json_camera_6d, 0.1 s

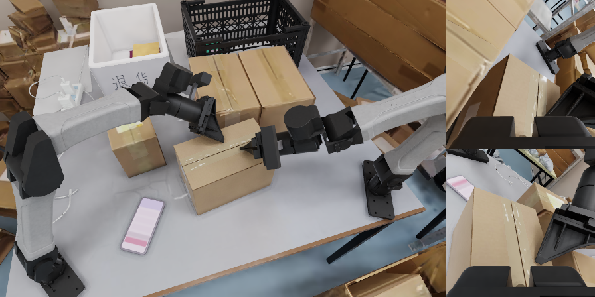R 58 -1 716, -89 13 43, -16 -99 -4, 0. L -8 -26 733, 85 28 45, 44 12 -89, 0. Camera 766, 0 -58 -81
{"right": {"position": [0.058, -0.001, 0.716], "rotation": [-0.419, 0.099, -0.903, -0.157, -0.987, -0.035], "gripper": 0.000}, "left": {"position": [-0.008, -0.026, 0.733], "rotation": [0.302, -0.953, 0.025, 0.438, 0.116, -0.891], "gripper": 0.000}}

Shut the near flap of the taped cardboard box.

{"right": {"position": [0.057, -0.011, 0.707], "rotation": [-0.462, 0.116, -0.879, -0.126, -0.990, -0.064], "gripper": 0.000}, "left": {"position": [-0.008, -0.033, 0.726], "rotation": [0.284, -0.959, 0.016, 0.465, 0.123, -0.877], "gripper": 0.000}}
